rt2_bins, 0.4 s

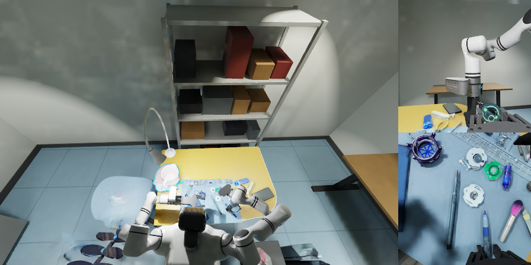R 237 -251 15, 0 0 -100, 63 -77 0, 23. L 224 -53 169, -1 -100 1, -100 1 -1, 36. Camera -66 -17 1199, 64 2 -77, 6 -100 3

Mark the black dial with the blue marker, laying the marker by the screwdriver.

0 128 128 127 128 128 128 220 128 128 128 128 128 128 133
